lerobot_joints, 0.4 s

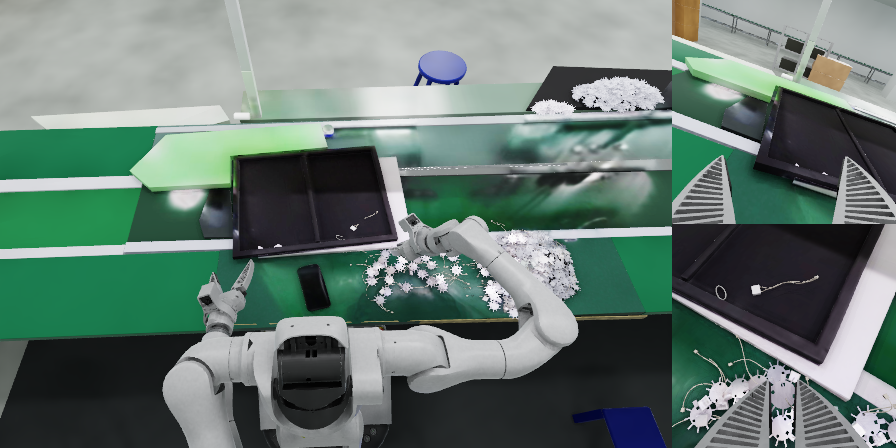R joints -83 -86 13 -126 91 -64 -4, 441 -269 80, 38 28 -88, 55 -83 -2, 25. L joints 142 -18 -9 -167 -16 30 -11, 350 264 151, 92 2 -38, 15 -94 31, 119. Camera -185 -37 1273, 52 -2 -85, -4 -100 0
{"right_j1.pos": -83.2, "right_j2.pos": -86.0, "right_j3.pos": 13.2, "right_j4.pos": -126.4, "right_j5.pos": 91.2, "right_j6.pos": -64.2, "right_j7.pos": -3.5, "right_grip.pos": 21, "left_j1.pos": 141.8, "left_j2.pos": -18.2, "left_j3.pos": -9.2, "left_j4.pos": -166.6, "left_j5.pos": -16.4, "left_j6.pos": 30.3, "left_j7.pos": -10.9, "left_grip.pos": 99}

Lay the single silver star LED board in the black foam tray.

{"right_j1.pos": -38.1, "right_j2.pos": -73.2, "right_j3.pos": -24.0, "right_j4.pos": -120.1, "right_j5.pos": 78.2, "right_j6.pos": -74.7, "right_j7.pos": 4.0, "right_grip.pos": 15, "left_j1.pos": 141.8, "left_j2.pos": -18.2, "left_j3.pos": -9.2, "left_j4.pos": -166.6, "left_j5.pos": -16.4, "left_j6.pos": 30.3, "left_j7.pos": -10.9, "left_grip.pos": 99}
